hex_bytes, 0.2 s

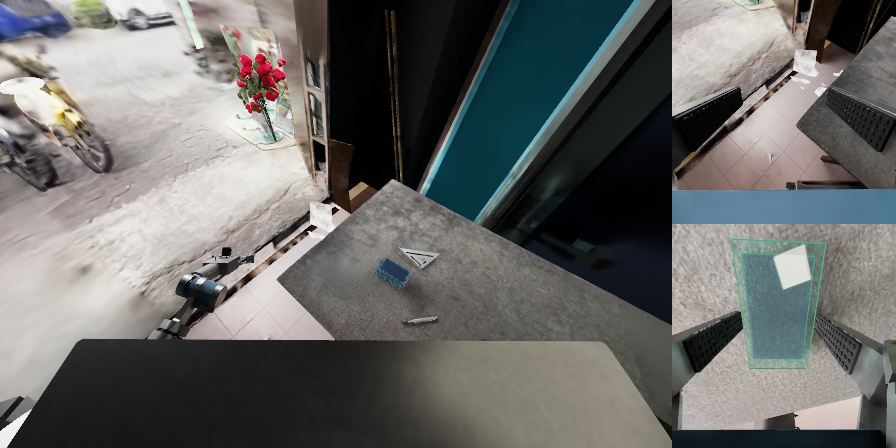R 452 1137 149, 0 100 -1, 46 -1 -89, 82. L -387 801 510, -1 70 72, 100 1 0, 93. Base. Camera 1166, 0 77 64, 100 0 0

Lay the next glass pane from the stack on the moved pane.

7E57F18D9800800800248800800800800800800015800800800
